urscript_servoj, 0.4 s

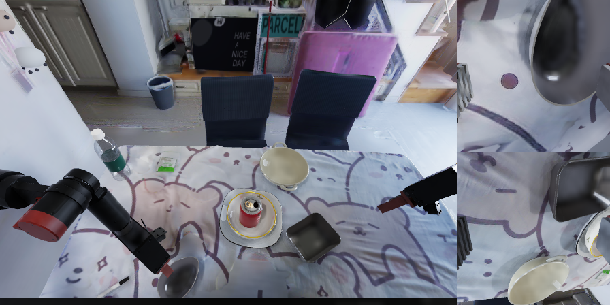R joints 38 80 -101 -95 43 -46 -75, 370 -406 178, 3 45 -89, -45 81 39, 70. L joints 12 63 2 -127 -84 76 -62, 258 172 89, -16 -23 -96, -58 -77 28, 70. Torso joints 522. Base. Head 0 49. Camera 108 0 671, 66 0 -75, 0 -100 0
servoj([0.6555, 1.4045, -1.7684, -1.6644, 0.7572, -0.8044, -1.3131]) # right
rq_move(1) # right
servoj([0.2149, 1.0928, 0.0366, -2.2210, -1.4611, 1.3208, -1.0853]) # left
rq_move(0) # left
set_torso([0.522])
set_base([0.000, 0.000, 0.0000])
set_head([-0.0004, 0.8492])

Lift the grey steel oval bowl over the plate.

servoj([0.2166, 1.0907, 0.0398, -2.2254, -1.4442, 1.3208, -1.0943]) # left
rq_move(24) # left
